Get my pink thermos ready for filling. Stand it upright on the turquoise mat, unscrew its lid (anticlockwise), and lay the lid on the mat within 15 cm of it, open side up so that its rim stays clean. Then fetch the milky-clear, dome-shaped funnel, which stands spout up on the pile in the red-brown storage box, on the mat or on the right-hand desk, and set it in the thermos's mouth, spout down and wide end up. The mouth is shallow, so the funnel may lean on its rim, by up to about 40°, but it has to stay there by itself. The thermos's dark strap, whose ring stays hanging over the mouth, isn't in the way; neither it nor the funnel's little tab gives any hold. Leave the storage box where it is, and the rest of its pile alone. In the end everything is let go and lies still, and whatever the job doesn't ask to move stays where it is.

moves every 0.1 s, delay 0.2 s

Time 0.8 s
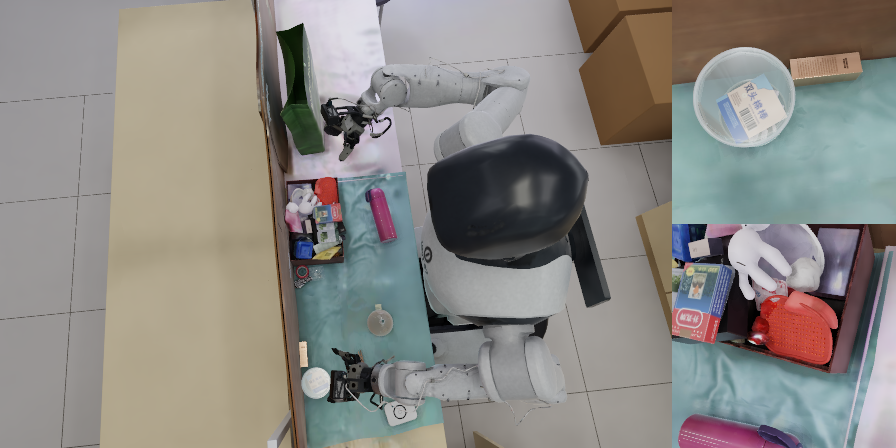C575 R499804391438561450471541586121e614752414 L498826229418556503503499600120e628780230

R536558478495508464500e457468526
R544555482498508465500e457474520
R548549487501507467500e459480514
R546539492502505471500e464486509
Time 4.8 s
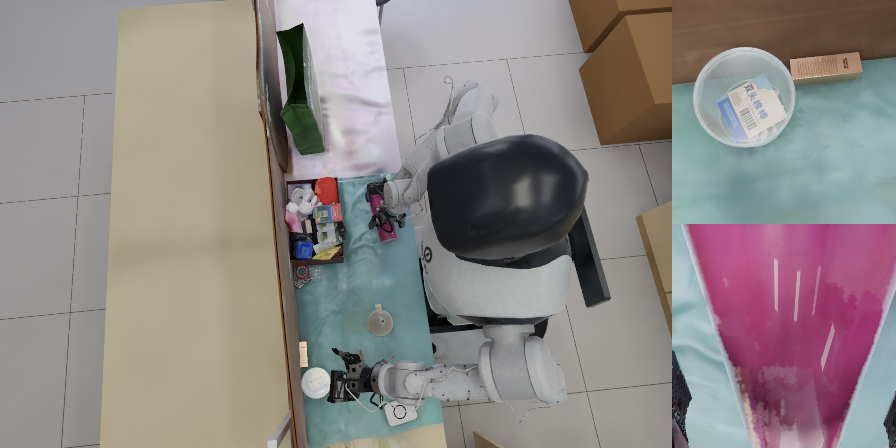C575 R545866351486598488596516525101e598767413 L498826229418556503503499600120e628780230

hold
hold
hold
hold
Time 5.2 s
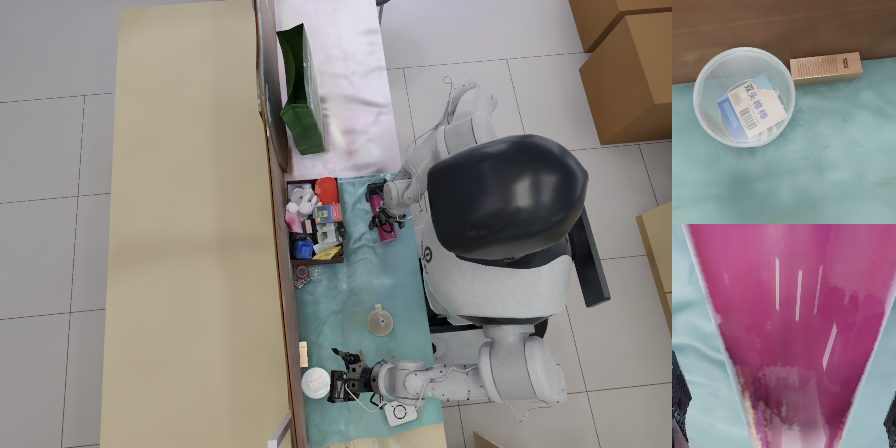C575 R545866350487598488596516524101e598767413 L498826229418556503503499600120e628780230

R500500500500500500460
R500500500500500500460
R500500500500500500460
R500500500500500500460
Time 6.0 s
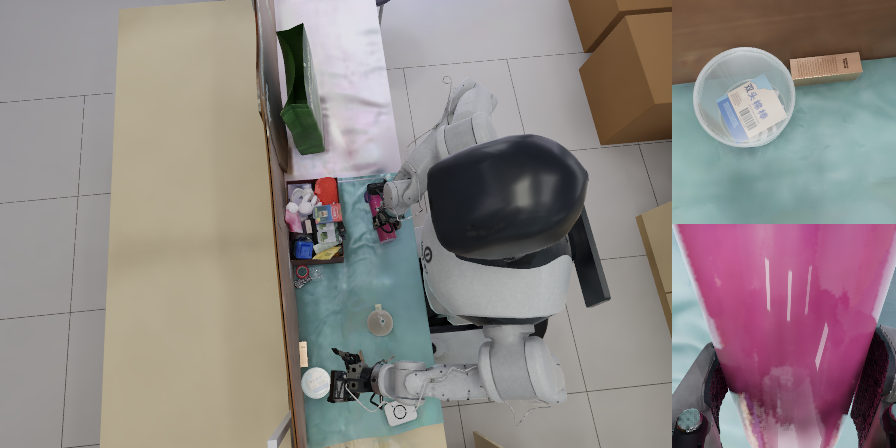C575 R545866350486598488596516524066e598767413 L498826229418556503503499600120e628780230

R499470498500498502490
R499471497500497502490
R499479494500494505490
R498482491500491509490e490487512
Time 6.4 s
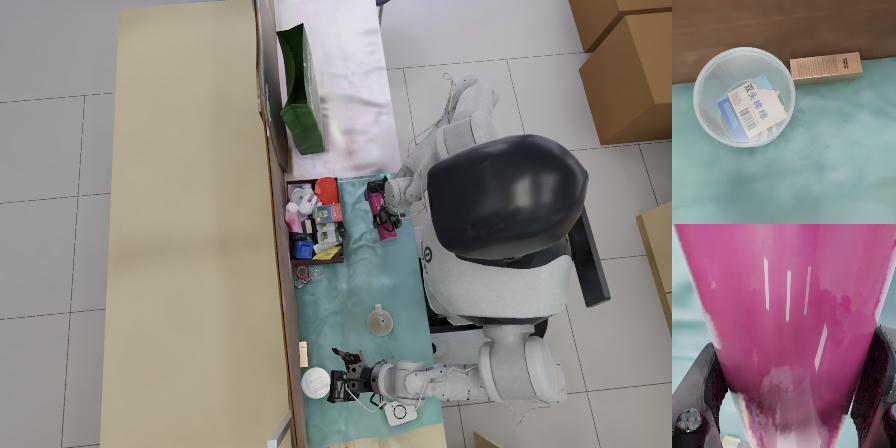C575 R545859350485598488595518526066e597764415 L498826229418556503503499600120e628780230

R498487487500488512490e489490510
R498493485501486513490
R497496484501486513490
R497496484501487513490
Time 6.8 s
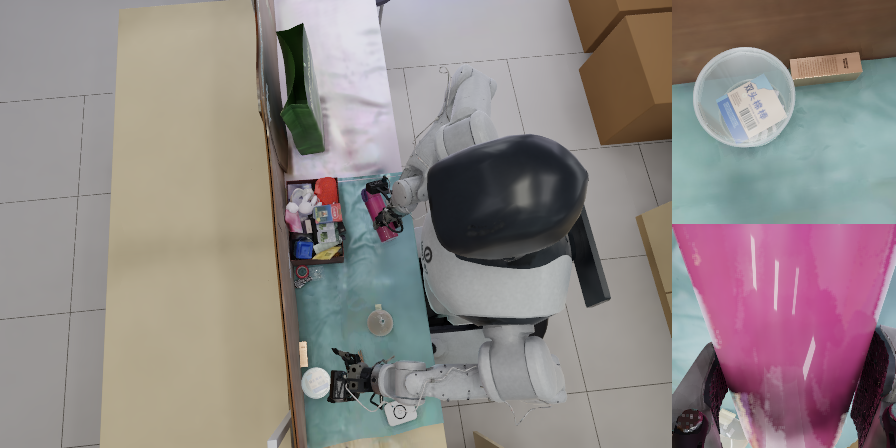C575 R543853347472595487587531539066e595760419 L498826229418556503503499600120e628780230

R497497485501487514490
R497497485501486513490
R498497485502486513490
R496497485501486514490
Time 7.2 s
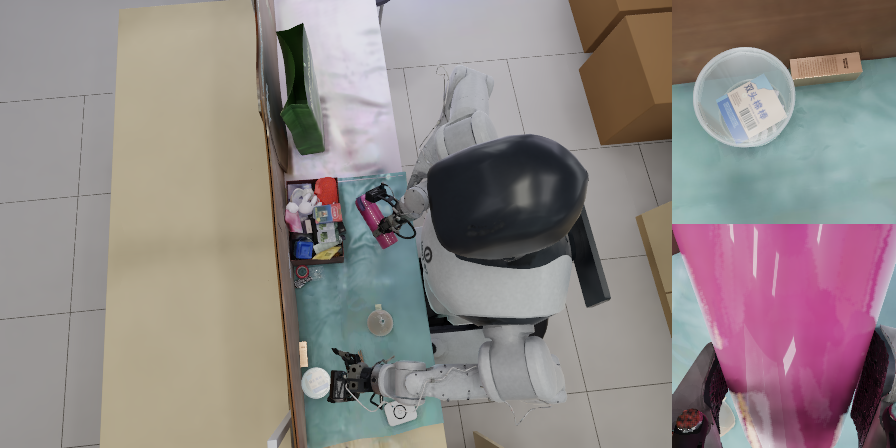C575 R540852341456588481569546555066e593760419 L498826229418556503503499600120e628780230

R497497485501486513490
R496497487502487513490
R496497486501487514490
R496497485501486514490
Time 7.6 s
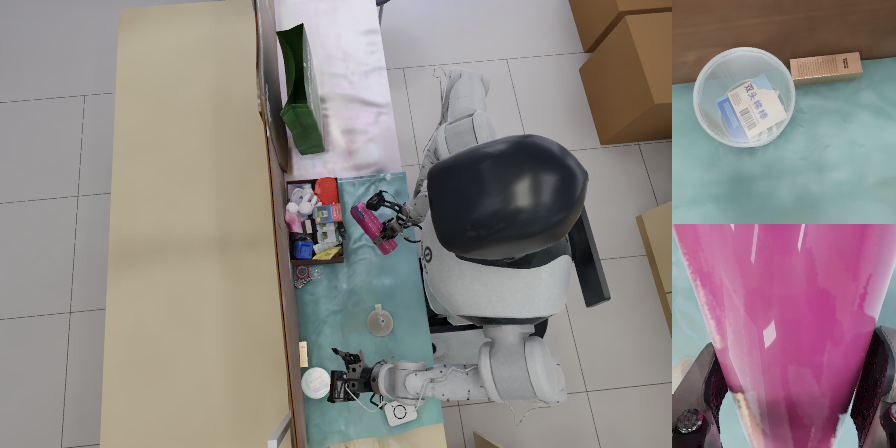C575 R538850335444578473546557568066e591761419 L498826229418556503503499600120e628780230

R496497485501486514490 L504497511499508499480
R496497485501487514490 L508494522497516498480
R496498486502487514490 L510491526496519498488
R496498485502487514490 L510491526497519498500
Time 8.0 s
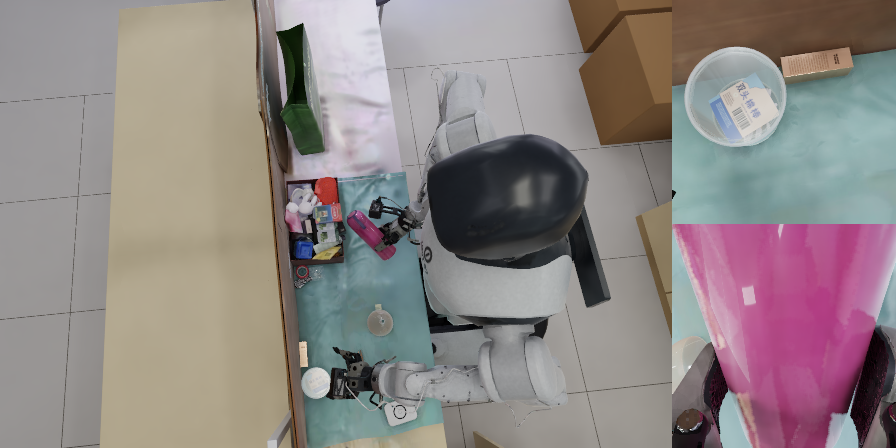C575 R536848329435566462518562576066e589763419 L499826232419557509511500599108e629779228

R496499485501487514490 L510492526497519498500
R496499485501487514490 L510492526496519498500
R496499485502486514490 L509490526496519499500
R496499484502486514490 L508490526497519499500
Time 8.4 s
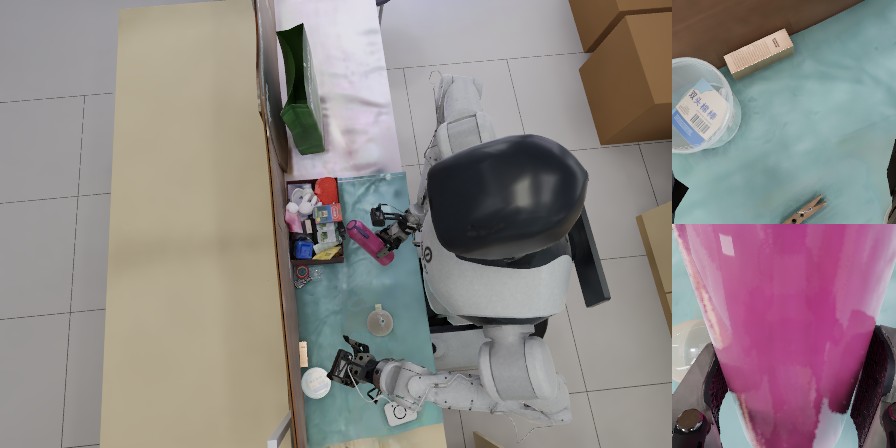C575 R535848324431552450490562578066e588765417 L503823243426561528538504593101e628777219

R495499485501487514490 L509491526497519498500
R495499485501487514490e498509493 L508490526496519499500
R495499485501487514490e498509493 L508489526496520499500
R495499486501487514490 L509490526497520499500
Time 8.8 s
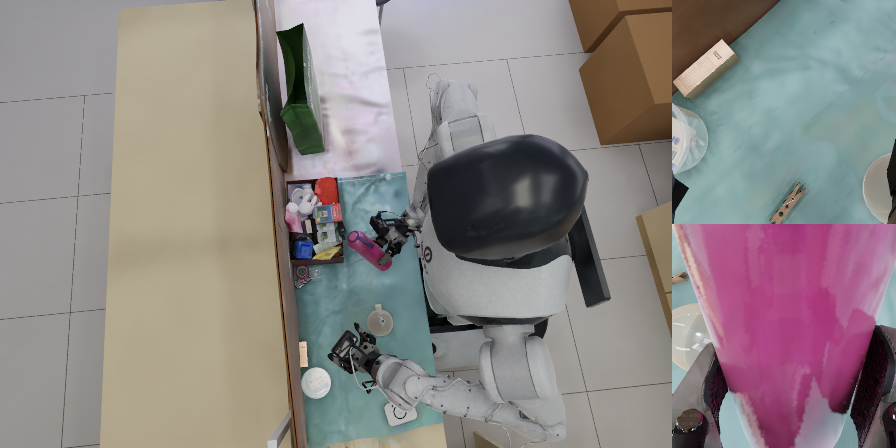C575 R534847317433539437462555575066e585768415 L508820254438565544562506578101e624777211

R495499486502487515490 L508491525497519499500
R495499485502487515490 L509492526496519498500
R495498484501487514490 L509492526496519499500
R494498485501487514490 L509493526497519499500
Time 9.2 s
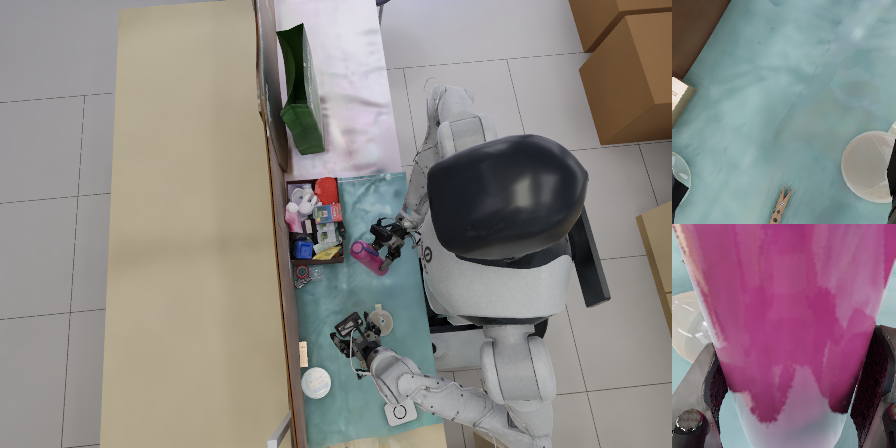C575 R533847311440528425438542566066e583772413 L512817265455569556582507557101e615778204

R494498485501487515490 L511496525497519499500e464497481
R494498485501487515490 L511497524496519499500e461495481
R495497484501487515490 L512498524495520498500
R494497484501487515490 L511497525496520499500
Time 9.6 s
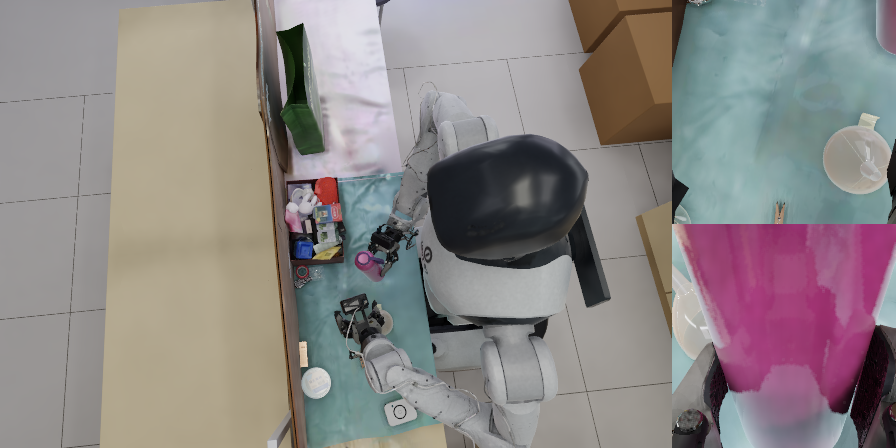C575 R532847306451518414419526552066e578775410 L517814276473572564594506533101e602778199

R495500485501488513490 L510497525497519499500
R494502487500489512490 L511497526497519498500e453492494
R496500492500494507490 L505498515498511500500e464487488
R497505495500497504490 L503499510497510500500
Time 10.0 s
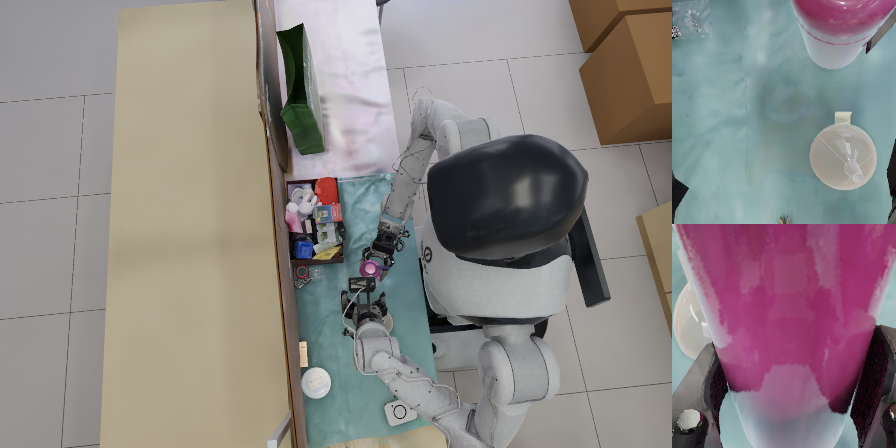C575 R531847300465512407407508535065e573778406 L523813287494576565600504504101e587779198

R499509495500497504490 L507500513497512499500
R499510495500497504490 L506498516498511500500
R499504496 L503499509499506500500e475487494
R499505497 L503499508499506499500e474483491
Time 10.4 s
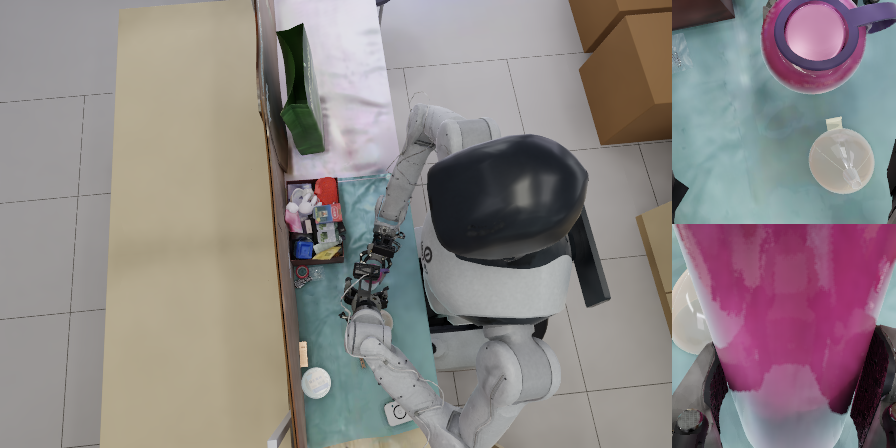C575 R530850298470510405405501530065e570781403 L525813292505578562599503488101e575776196

R499507497 L502501504497507500500
R500507498 L502500507498506500500
R500505498 L503499507499505500500
R500504498 L503500506499504500500e483488496
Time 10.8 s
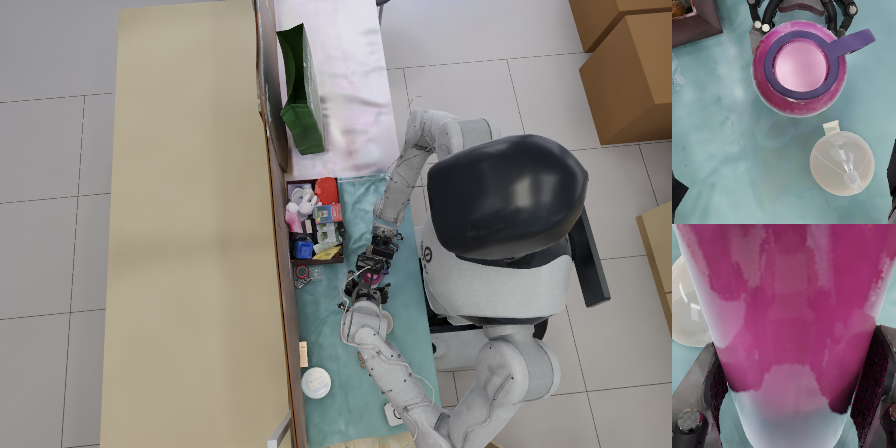C575 R529853298471510405404500529065e569783400 L527812296511579560598502479101e566772195

R500504497 L502500505499504499500e481485495
R500504497 L500501502499504500500
R500504498 L501500504499504500500
R500501498 L502499504
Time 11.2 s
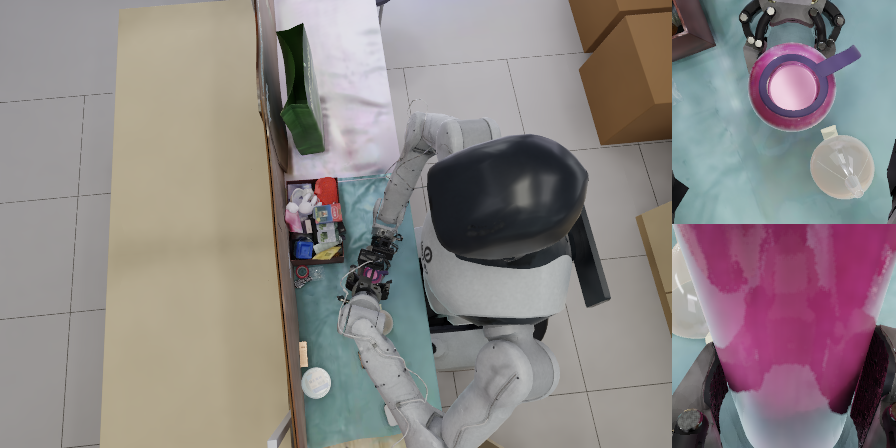C575 R530856298471510405404500529065e569784398 L528812298516580559596501473101e560769196

R500499498 Le492492497
R500498498 Le495493496
R500498498 L499502498
R500498497 L499501499
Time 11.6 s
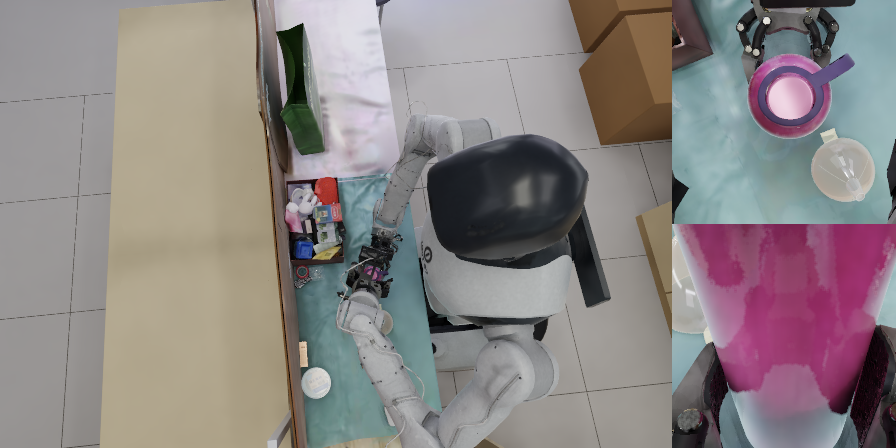C575 R530857298471510405404500529065e569784397 L529811300518579558595500470101e558768196

R500498497
R500499498
hold
hold
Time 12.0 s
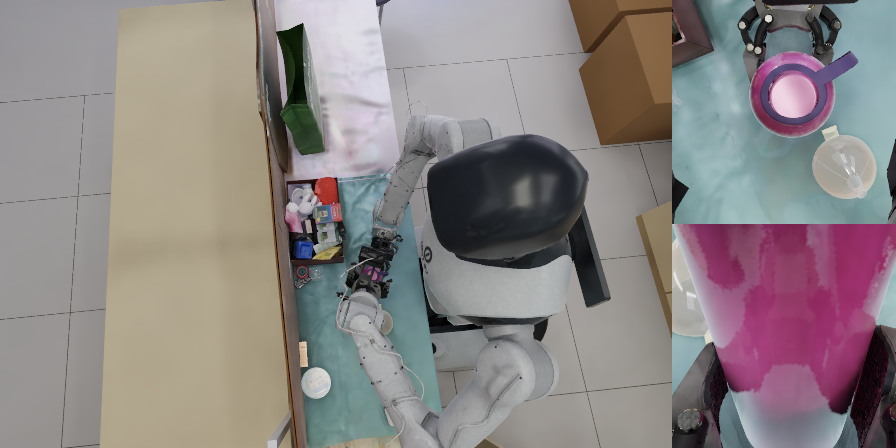C575 R530856297471509405404500529065e569785397 L529812299517580558595501470101e557767196

hold
L502506500495505503490
L504513501490510507490
L505513504488512508493
L505513504488512508500e469485515
L504513504488512508500e467480515
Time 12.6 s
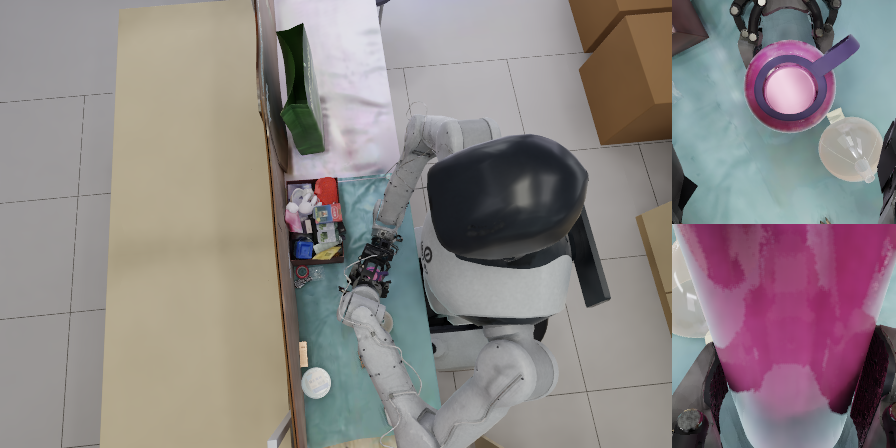C575 R530856297471509405404500529065e569785397 L529816299517586548593503462092e553766199

L502514502487512509500
L502514502488512509500
L502514502488513508500e474484524
L501514501487513508500e471479525
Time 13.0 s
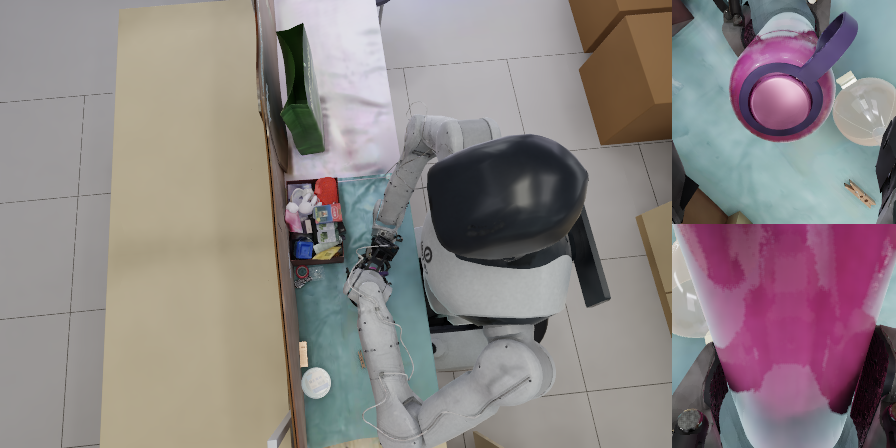C575 R530856297471509405404500529065e569785397 L531821300513595529584505447091e542761206

L498514500487512509500
L499514500489511508500
L500514500490510507500e482485527
L500512500493507505500e483481520
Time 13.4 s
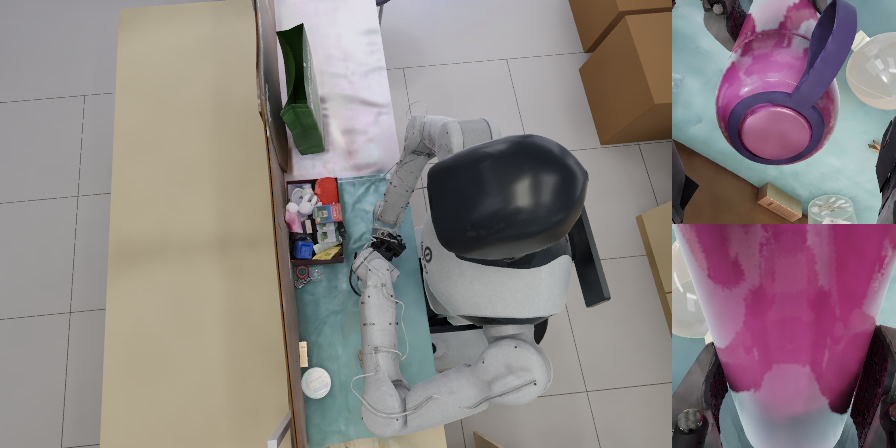C575 R530856297471509405404500529065e569785397 L531827299505599510574503432091e533756216

L497509500496504503500
L498505500499501501460
L500502501500500500460e497496502
L501500501500500500460e497496502
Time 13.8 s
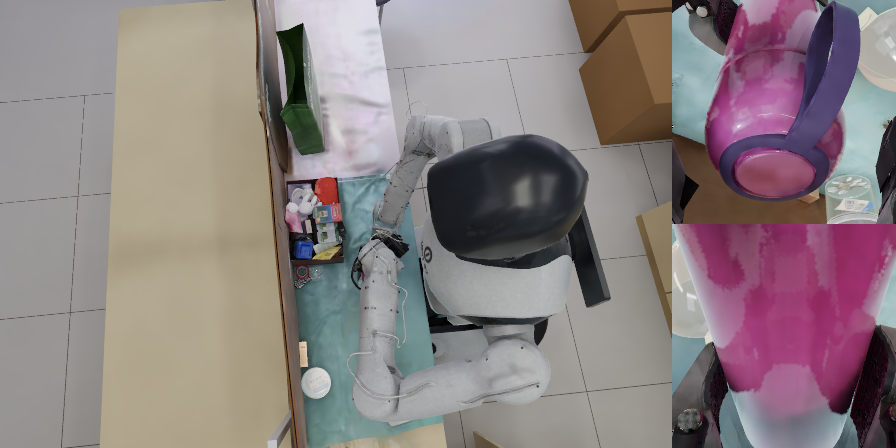C575 R530856297471509405404500529065e569785397 L531832299500600501568501427084e529752223

L500500500500501500460
L501500501500501500460
L501500501500500500460
L501500501500492500490
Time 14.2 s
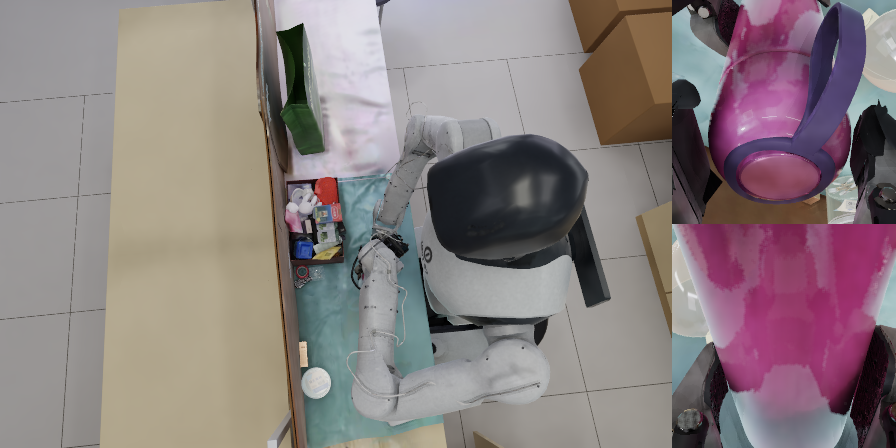C575 R530857297471509405404500529065e569785397 L531832299500600501568500426066e528752223

L500500501500483500490
L500500500500480500490e496492502
L500500500500480500490e493488503
L499500500500481500490
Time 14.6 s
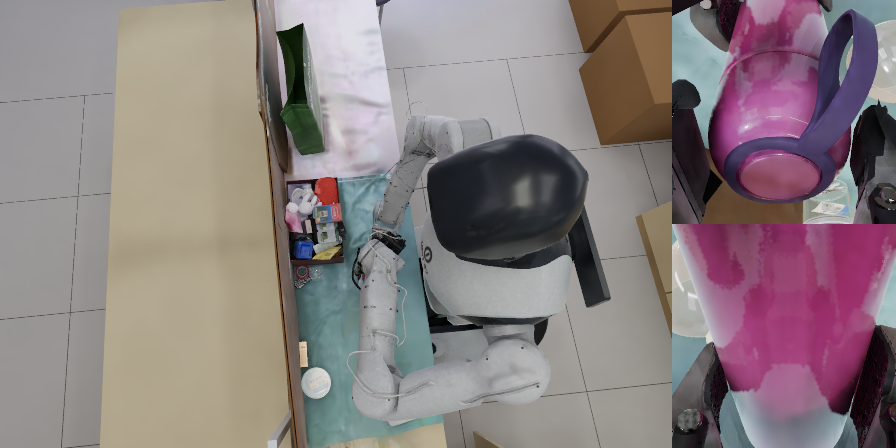C575 R530857297471509405404500529065e569785397 L531832299500600501579500438066e528752223

L500500500500481500490
L500500500500481500490e497494502
L501500500500480500490e495489502
L499500500500481500490
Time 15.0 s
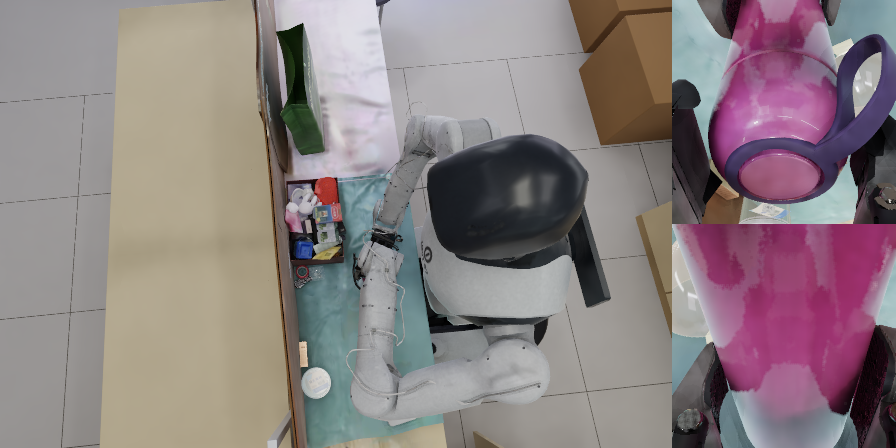C575 R530857297471509405404500529065e569785397 L531832300500600501593500464066e527750224

L500500500500481500490
L500500500500480500490e497495501
L501500500500480500490e496491502
L499500500500481500490
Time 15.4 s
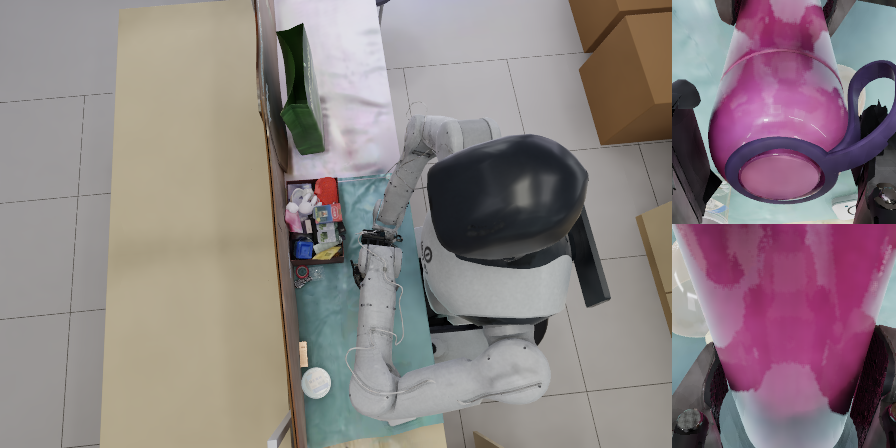C575 R530857297471509405404500529065e569785397 L531832300500600501600501493066e526749224

L500500500500481500490
L500500500500481500490e498496501
L501500500500480500490e497493501
L499500500500481500490
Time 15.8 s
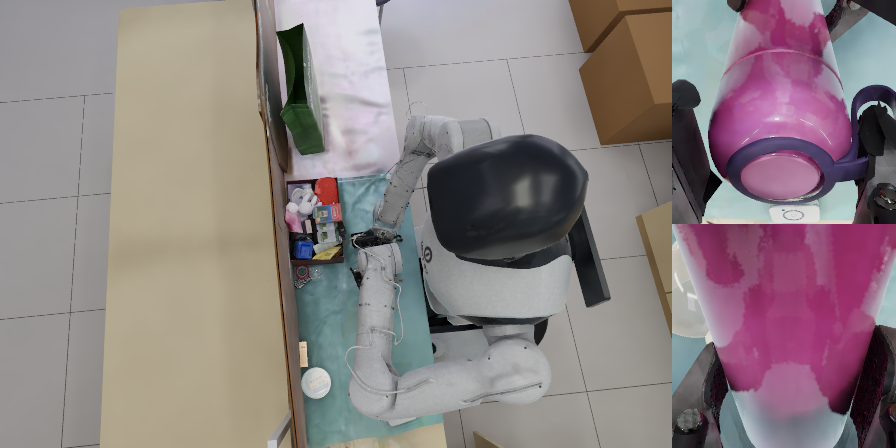C575 R530856297471509405404500529065e569785397 L531832300499600500597500522066e526748224

L500500500500481500490
L500500500500480500490
L501500500501480500490e500499499
L501497500501489500490e497492500
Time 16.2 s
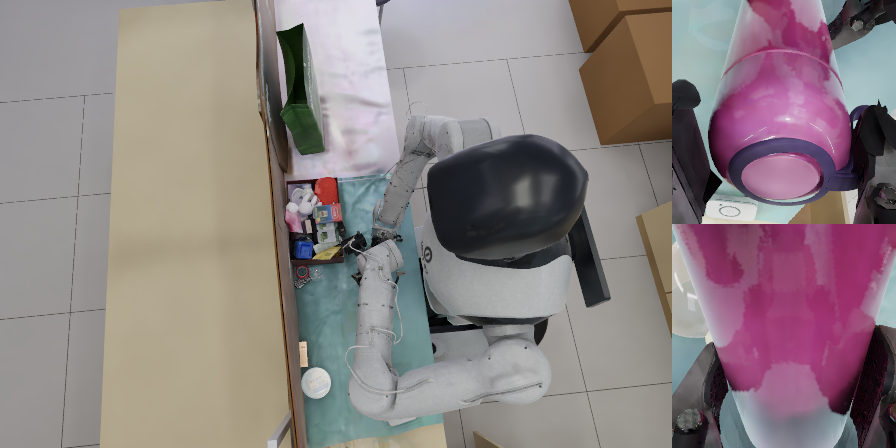C575 R530856297471509405404500529065e569785397 L531832300499600500587501549066e526747224

L500493499
L500494500
L500494500
L500493500
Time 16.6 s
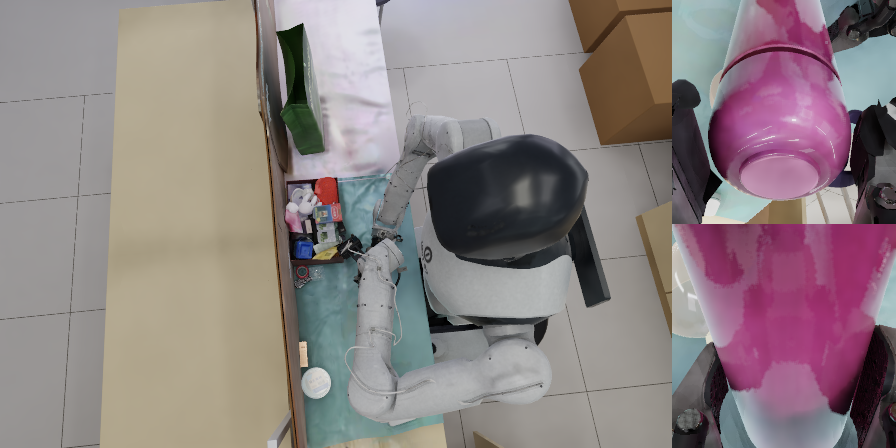C575 R530856297471509405404500529065e569785397 L531831300499600501579501561066e525746224

L500493500e495487502
L500493500e494486503
L499494500
L500494500
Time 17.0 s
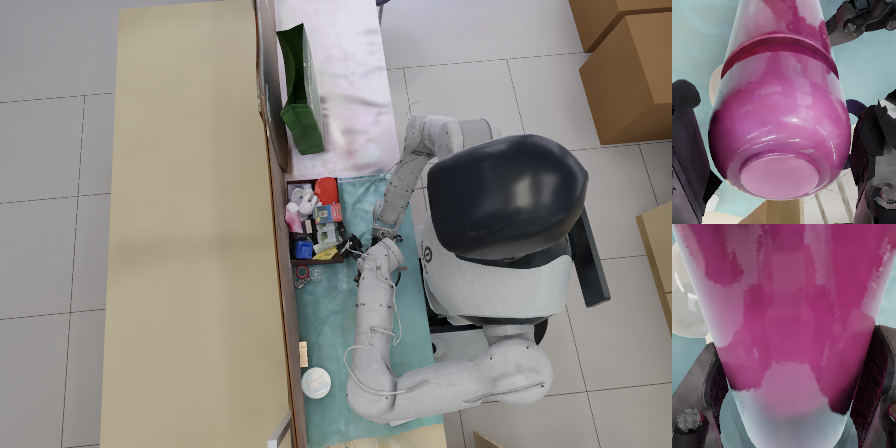C575 R530856297471509405404500529065e569785397 L531828300499600501579500561066e524743224

L500496500
L500498500
hold
hold
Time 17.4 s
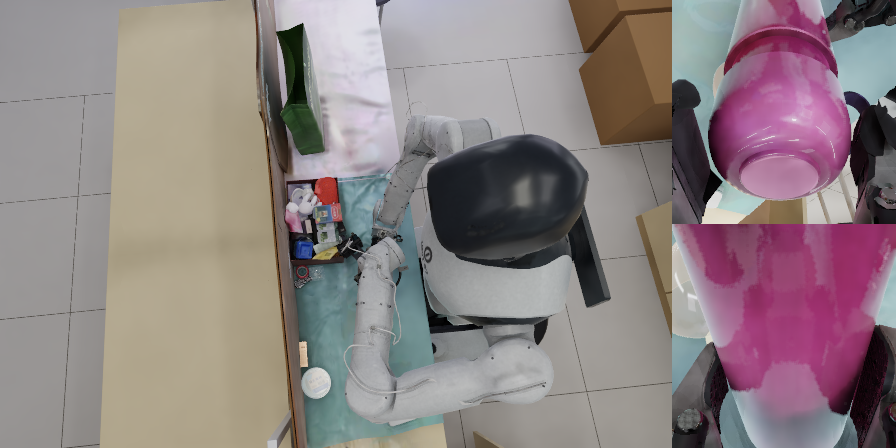C575 R530856297471509405404500529065e569785397 L531827300499600500579501561066e523741224

R500500500500500500532 L500487501504499498490
R500500500500500500532 L500475501509498497490
R500500501500500500527 L498477502514498497490
R500500501500500500508 L498485503517497497490
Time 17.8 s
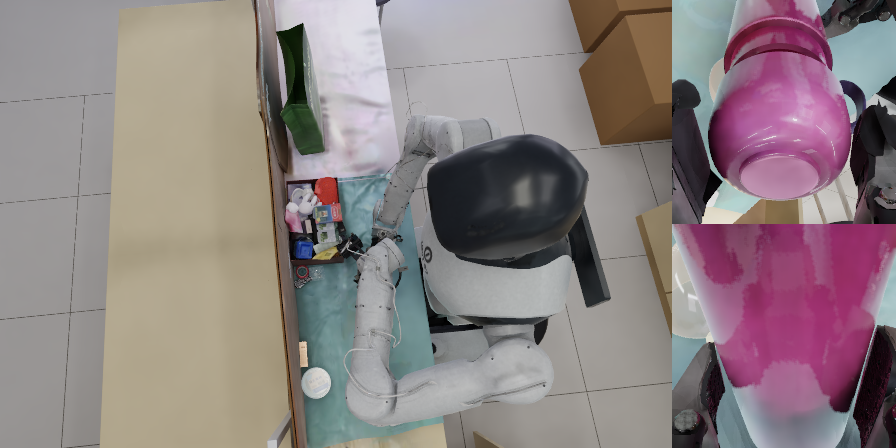C575 R530856297471509405404500529078e569785397 L531824300501600504579497561066e524741221

R504493513 L500492502516497496490
R507485525 L501495501515497496490
R509487528500499501500 L501496501512497497490
R508481523499499504500 L501496501513497496490
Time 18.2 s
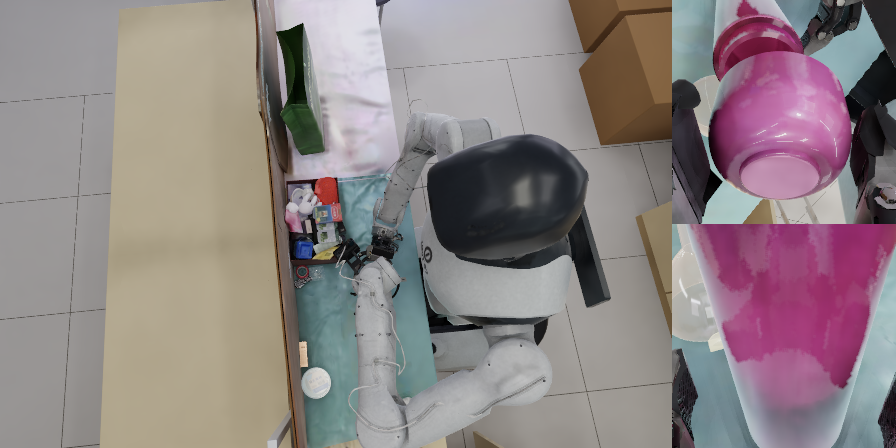C575 R530854300471508405404500529095e569783399 L530818301505596526576480561066e530743207

R507474521498498506500 L501494503516498496490
R506480516499498504500 L500496500511498497490
R503478511498498506500 L500496500511497497490
R502470508496497510500 L500495503515497496490
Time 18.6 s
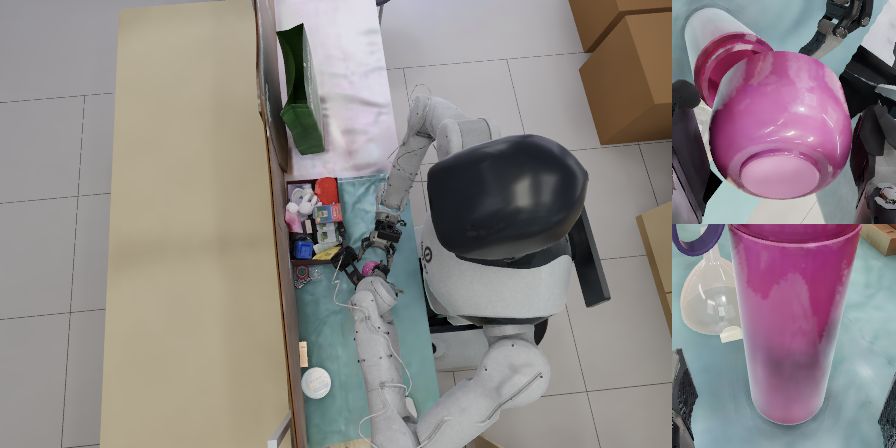C575 R532845309473505404404495527095e571776408 L530815301508589545573464558066e539746196

R501475508497497509500 L500498500511498497490
R500474506497497509500 L499498500511497497490
R498468505496496511500 L498495501514497496490
R497472505497497509500 L498498499511497497490
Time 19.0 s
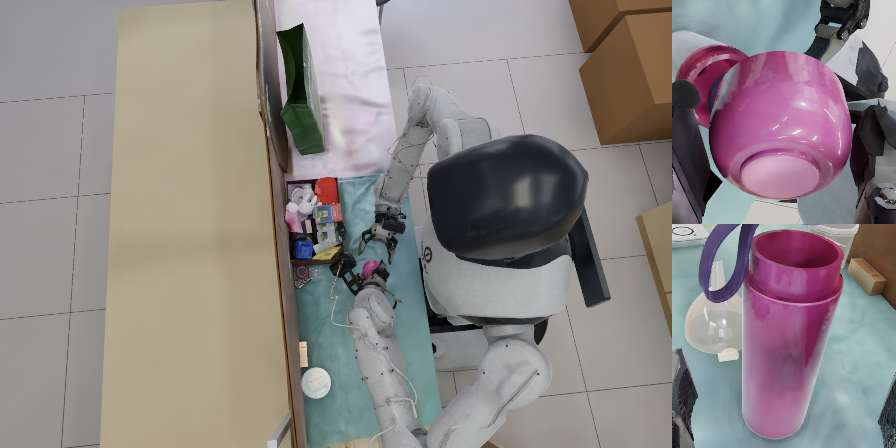C575 R533835312476497403404485524095e570771413 L531813303510579560570451552066e546748190

R495472505497497510500 L497498500511497497490e518509491
R495469504496497512500 L498496502514497496490
R494473504496497510500e501493505 L497499501512497496490
R495478503497497508500 L498500500509497497490
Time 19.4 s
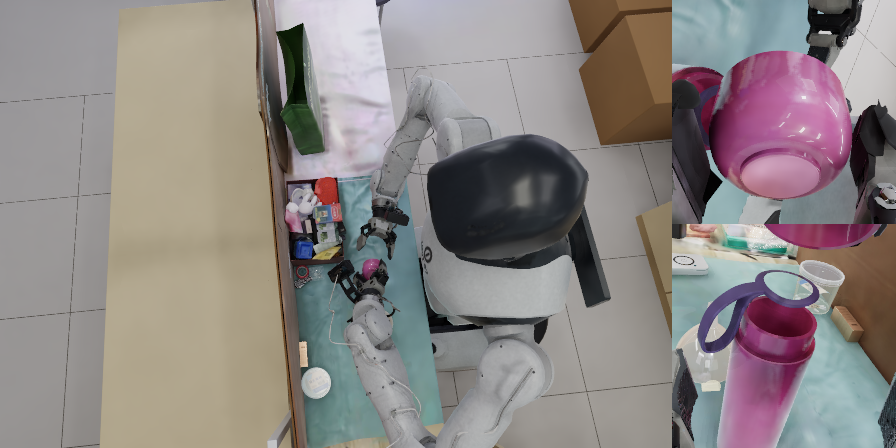C575 R532822314482488402406472520095e569767416 L530811304511566574566439544066e552751186

R495481502498498507500 L498499500508498498490
R496483502498498506500 L498499500507498498490
R495486502498499505500 L498500500506498498490
R496489502499499504500 L499500500505499499490
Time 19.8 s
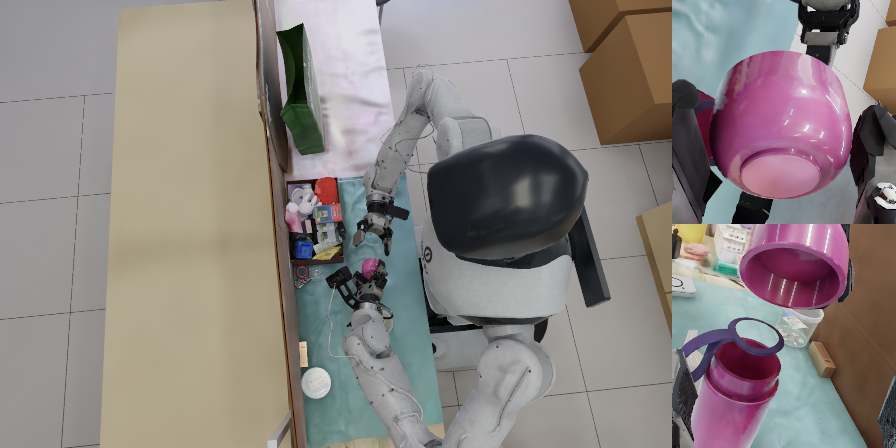C575 R530813314488482402409463519095e569764418 L530809304512555583563431536066e557753184

R498491501499499503500 L498501500504499499490
R499494501
R500498501 L498499501507498498490
L498495503513497496490
